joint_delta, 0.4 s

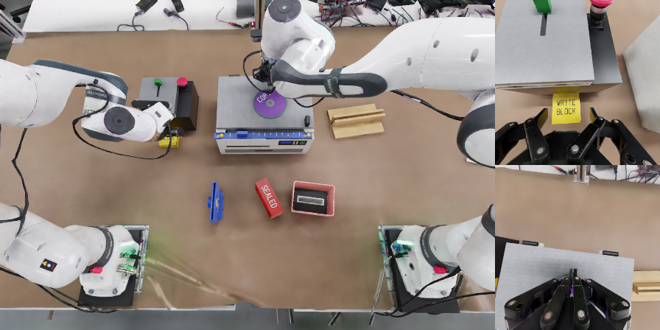R joints 33 32 14 -89 -21 129 50, 544 -31 195, 20 2 -98, 11 -99 0, 2. L joints -23 9 11 -150 87 178 -98, 414 359 64, 36 -1 -93, -6 -100 -1, 85. Camera -14 35 938, 32 2 -95, 0 -100 -2

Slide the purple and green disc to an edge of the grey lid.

R507537493533490507501501 L440361444440363370610500
